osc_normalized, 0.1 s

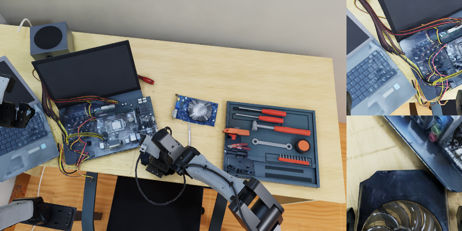R 266 51 24, 13 53 -84, 97 -25 0, 98. L 277 442 303, 47 -1 -88, -3 -100 -1, 98. Camera 57 -52 1030, 35 5 -94, 15 -99 0

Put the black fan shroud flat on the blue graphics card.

[0.002, -0.001, -0.012, 0.000, 0.000, 0.000, -1.00, 0.000, 0.000, 0.000, 0.000, 0.000, 0.000, -1.00]
